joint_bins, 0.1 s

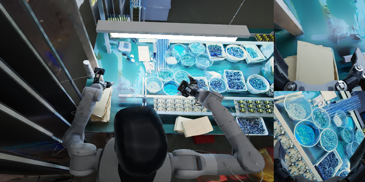R joints -93 12 98 -113 -26 -26 20, 495 -295 293, 74 49 -46, 67 -48 56, 126. L joints 64 -62 -77 -113 59 15 -77, 551 241 206, 79 -12 -60, -15 -99 0, 126. Camera -88 0 1198, 50 1 -87, 4 -100 2

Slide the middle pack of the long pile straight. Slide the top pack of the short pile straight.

130 148 112 127 122 126 109 255 128 128 128 128 128 128 128 255
